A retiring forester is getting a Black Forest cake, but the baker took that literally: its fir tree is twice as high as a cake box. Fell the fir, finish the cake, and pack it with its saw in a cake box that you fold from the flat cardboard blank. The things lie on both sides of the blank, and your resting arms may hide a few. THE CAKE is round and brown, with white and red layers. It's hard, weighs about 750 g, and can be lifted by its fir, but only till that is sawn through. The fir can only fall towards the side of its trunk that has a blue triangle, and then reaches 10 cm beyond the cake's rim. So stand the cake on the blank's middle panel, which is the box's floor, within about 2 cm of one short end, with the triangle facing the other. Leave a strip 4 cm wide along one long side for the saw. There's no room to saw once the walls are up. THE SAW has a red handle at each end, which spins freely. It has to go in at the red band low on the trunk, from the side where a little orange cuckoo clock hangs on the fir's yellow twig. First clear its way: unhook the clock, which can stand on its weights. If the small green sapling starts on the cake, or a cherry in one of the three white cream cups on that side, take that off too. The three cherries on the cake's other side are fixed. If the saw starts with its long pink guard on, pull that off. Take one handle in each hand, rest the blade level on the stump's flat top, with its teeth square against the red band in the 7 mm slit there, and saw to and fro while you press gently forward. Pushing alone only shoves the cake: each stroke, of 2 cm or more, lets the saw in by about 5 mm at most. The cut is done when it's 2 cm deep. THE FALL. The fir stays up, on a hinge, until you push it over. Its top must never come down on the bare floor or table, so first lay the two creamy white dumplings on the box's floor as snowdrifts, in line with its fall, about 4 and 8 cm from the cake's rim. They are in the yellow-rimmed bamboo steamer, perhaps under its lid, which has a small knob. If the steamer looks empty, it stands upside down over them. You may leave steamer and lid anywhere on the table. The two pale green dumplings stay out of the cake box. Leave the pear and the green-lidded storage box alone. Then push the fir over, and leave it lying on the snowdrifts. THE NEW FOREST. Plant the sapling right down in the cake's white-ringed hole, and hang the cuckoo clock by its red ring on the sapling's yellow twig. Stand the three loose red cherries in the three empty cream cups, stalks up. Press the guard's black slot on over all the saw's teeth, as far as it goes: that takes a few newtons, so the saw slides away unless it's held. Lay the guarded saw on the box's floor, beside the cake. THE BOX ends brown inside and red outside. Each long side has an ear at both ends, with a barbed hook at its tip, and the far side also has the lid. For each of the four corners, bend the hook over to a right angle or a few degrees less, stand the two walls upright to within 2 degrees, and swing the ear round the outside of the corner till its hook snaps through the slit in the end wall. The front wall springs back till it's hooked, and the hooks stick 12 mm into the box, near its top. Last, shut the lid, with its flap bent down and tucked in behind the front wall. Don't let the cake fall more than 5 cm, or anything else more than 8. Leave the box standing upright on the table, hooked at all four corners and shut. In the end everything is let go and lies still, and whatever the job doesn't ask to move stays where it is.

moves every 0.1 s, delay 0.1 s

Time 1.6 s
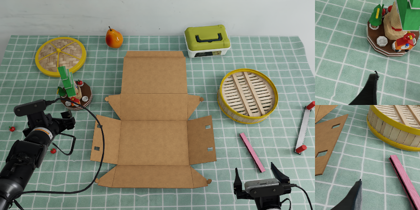C562 R577688297502540592597479507100 L424675337492567574597489521071

L502494529495498501493
L502493533494498502493
L503491540494497503500
L502494528495498502500
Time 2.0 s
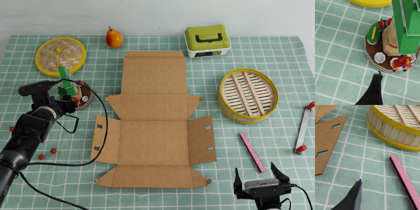C562 R577688297502540592597479507100 L425672348488571570597493524065

L502495525496498502494
L502495524496498502494
L503495524496498502500
L502496521497498501500
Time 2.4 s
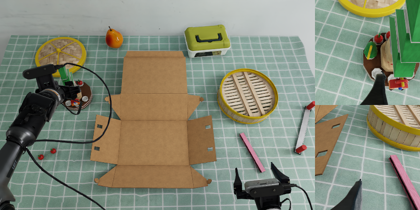C562 R577688297502540592597479507100 L425670358485574566596496526059

L502497517497498501500
L502498513
L502498510
L502498509498499501500
